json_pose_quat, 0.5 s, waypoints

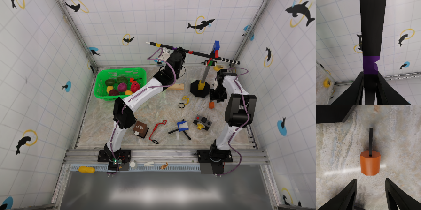R 344 -343 81, 2 0 -100, -14 -99 0, 36. L 490 -96 388, 97 -24 -3, -2 -20 98, 14. Camera -177 1 945, 50 4 -87, 1 -100 -4
{"right": {"position": [0.344, -0.343, 0.081], "rotation": [0.001, -0.998, 0.069, -0.009], "gripper": 0.036}, "left": {"position": [0.490, -0.096, 0.388], "rotation": [0.505, 0.605, 0.384, 0.482], "gripper": 0.014}}

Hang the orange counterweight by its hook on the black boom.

{"right": {"position": [0.342, -0.343, 0.078], "rotation": [0.004, -0.997, 0.073, -0.004], "gripper": 0.039}, "left": {"rotation": [0.505, 0.604, 0.384, 0.482], "gripper": 0.000}}
